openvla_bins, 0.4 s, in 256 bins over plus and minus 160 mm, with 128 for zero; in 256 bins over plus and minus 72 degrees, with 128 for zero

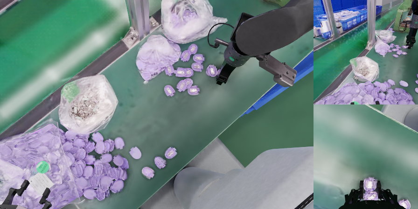R 187 -90 779, 0 19 98, -40 90 -17, 25. L -266 189 594, 29 -76 58, 94 33 -5, 44. Camera 760, 1 -19 -98

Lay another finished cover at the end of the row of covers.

116 148 108 122 130 158 52 128 128 128 128 128 128 158
